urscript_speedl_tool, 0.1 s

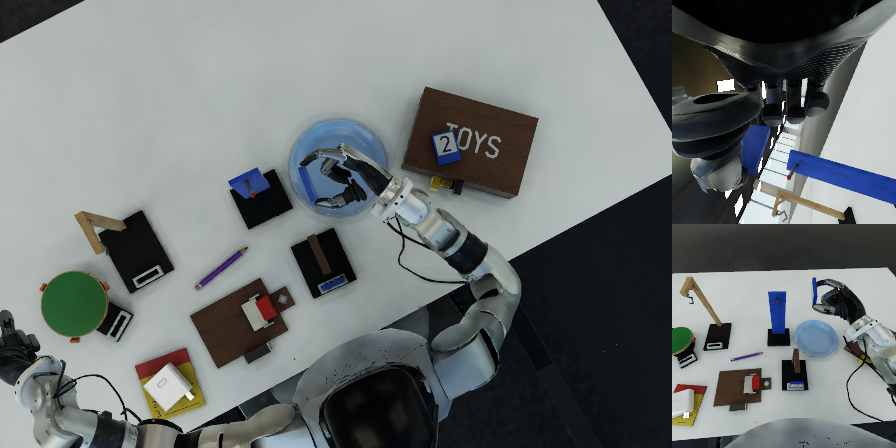R -31 1094 135, -92 -14 -36, 34 14 -93, 52, tips -10 -59 139, -11 -125 136, 5 -76 88, 19 -80 86, 30 -85 75. L -494 1093 -63, -27 7 96, -72 65 -25, 24, tips -2 78 134, -4 115 134, 7 79 84, 22 81 85, 36 82 77. Camera 1339, 0 100 7, 100 0 0

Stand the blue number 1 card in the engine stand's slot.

speedl(in_tool([0.024, -0.005, 0.002, -0.14, 0.32, 0.08]), a=5) # right
rq_move(233) # right
set_thumb([0.000, 0.000, 0.000]) # right
set_index([0.000, 0.000, 0.000]) # right
set_middle([0.000, 0.000, 0.000]) # right
set_ring([0.000, 0.000, 0.000]) # right
set_little([0.000, 0.000, 0.000]) # right
speedl(in_tool([-0.056, -0.053, 0.033, 0.07, 0.06, 0.33]), a=5) # left
rq_move(172) # left
set_thumb([0.000, 0.000, 0.000]) # left
set_index([0.000, 0.000, 0.000]) # left
set_middle([0.000, 0.000, 0.000]) # left
set_ring([0.000, 0.000, 0.000]) # left
set_little([0.000, 0.000, 0.000]) # left
